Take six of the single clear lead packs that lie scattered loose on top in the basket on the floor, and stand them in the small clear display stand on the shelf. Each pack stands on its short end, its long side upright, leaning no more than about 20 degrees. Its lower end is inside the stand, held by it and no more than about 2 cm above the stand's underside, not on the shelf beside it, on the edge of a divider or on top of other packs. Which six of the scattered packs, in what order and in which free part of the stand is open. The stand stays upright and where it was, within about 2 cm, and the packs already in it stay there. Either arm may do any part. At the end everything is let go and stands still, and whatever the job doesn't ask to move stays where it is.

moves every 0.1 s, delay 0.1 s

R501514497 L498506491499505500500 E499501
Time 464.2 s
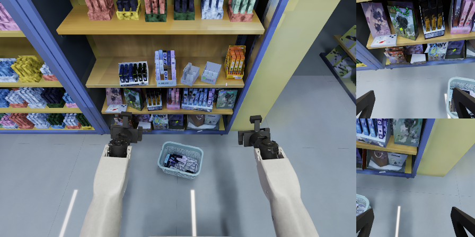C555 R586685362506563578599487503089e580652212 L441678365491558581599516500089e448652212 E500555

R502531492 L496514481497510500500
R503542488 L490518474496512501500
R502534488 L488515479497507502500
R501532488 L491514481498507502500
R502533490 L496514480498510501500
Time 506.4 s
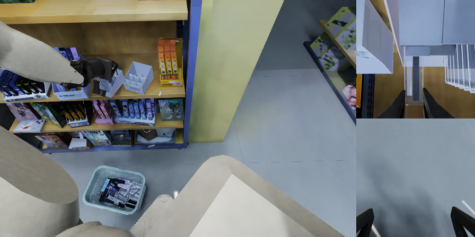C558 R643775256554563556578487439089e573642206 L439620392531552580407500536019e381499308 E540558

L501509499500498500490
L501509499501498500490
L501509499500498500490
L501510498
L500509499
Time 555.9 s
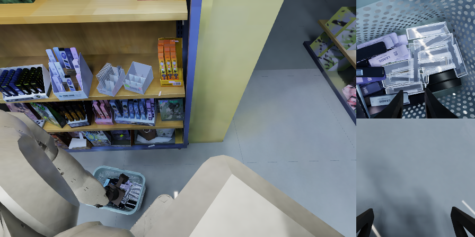C558 R643775256554563556578487439089e573642206 L425758295514596524587500450024e387603300 E540558

hold
hold
L501504500500500500507
L500507500500500500507
L501509499
L501509499
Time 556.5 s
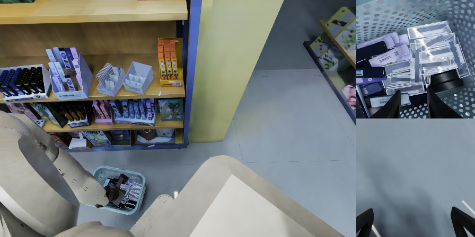C558 R643775256554563556578487439089e573642206 L424759295514596524587500450030e388604299 E540558

L502509499
L501509500
L501510501
L501510501
L502509500
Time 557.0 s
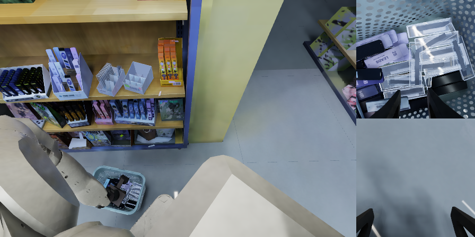C558 R643775256554563556578487439089e573642206 L424763295514596524587500450030e389606298 E540558

L502509500
L502509500
L501507501
L501507500
L501508500
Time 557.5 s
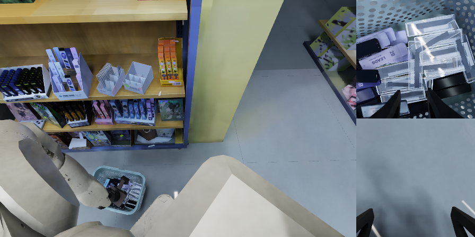C558 R643775256554563556578487439089e573642206 L424766294514596524587500450030e391609296 E540558

L501509500
L502509499
L502509499
L502509499
L502509500
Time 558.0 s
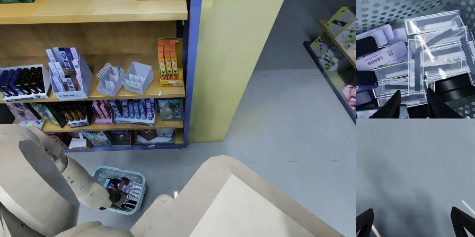C558 R643775256554563556578487439089e573642206 L424770294514596524587500450030e392612295 E540558

L502509500
L502508500
L501508501
L502505501
L502503501
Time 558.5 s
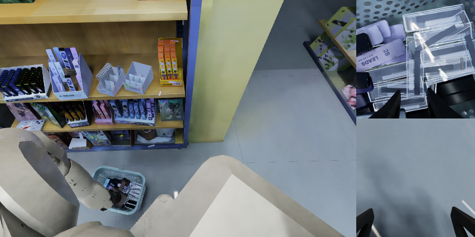C558 R643775256554563556578487439089e573642206 L424773293514596524587500450030e394615293 E540558

L502502502
L502502502
L502501502
L502501502
L501501501
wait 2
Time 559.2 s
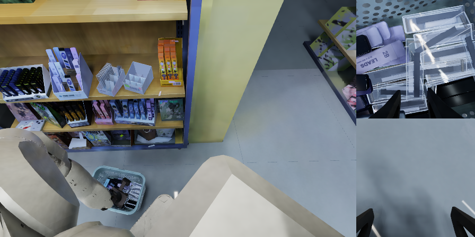C558 R643775256554563556578487439089e573642206 L424774294514596524587500450030e395615292 E540558

hold
L501503501
L502505501
L502506501
L502506500
L502506499
L501505499
L501505500
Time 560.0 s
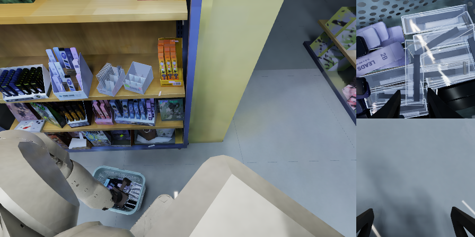C558 R643775256554563556578487439089e573642206 L425775294513596524587500450030e396617292 E540558

L500506500
L500505500
L501503499
L501502499
hold
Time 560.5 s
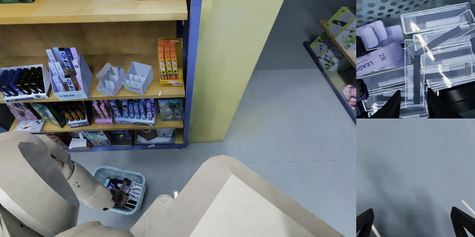C558 R643775256554563556578487439089e573642206 L425776294514596524587500450030e397618291 E540558

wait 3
L500501500500500500479
L500501500500500500479
L500501500500500500490
L500501500500500500491
L500501500500500500491
L498499500
L496497499
L497493497
